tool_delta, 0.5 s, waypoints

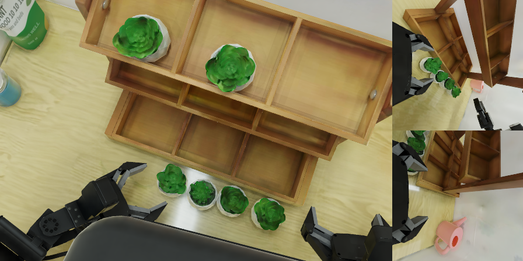R 258 760 36, 7 59 80, 99 3 -11, 107. L -83 800 80, 74 53 41, 48 0 -87, 74. Camera 906, 0 97 23, 100 0 0

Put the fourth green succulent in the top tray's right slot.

L462501556504500499501
